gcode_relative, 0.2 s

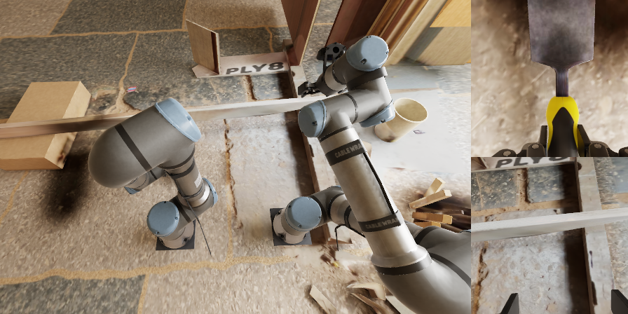R 374 -305 492, 49 1 -87, 1 -100 0, 88. L 301 308 39, 0 -1 -100, 71 -71 0, 31. Camera -198 2 1060, 49 -2 -87, -4 -100 0

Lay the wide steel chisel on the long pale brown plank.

T2 G91 G1 X31.1 Y-11.4 Z42.5 A0.0 B0.0 C6.0 S0.4
